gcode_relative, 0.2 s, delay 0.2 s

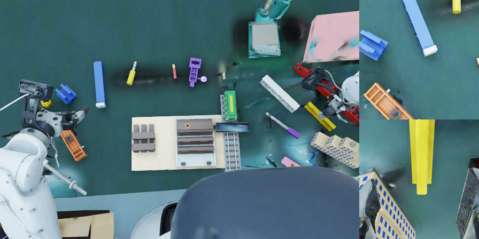R 428 -450 77, 0 1 -100, 61 -79 0, 67. L 456 342 246, 79 -22 -57, -27 -96 0, 120. Camera 170 52 1050, 26 -2 -97, -7 -100 0

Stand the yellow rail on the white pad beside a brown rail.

T1 G91 G1 X1.4 Y0.0 Z-9.3 A0.0 B0.0 C0.0 S39.8
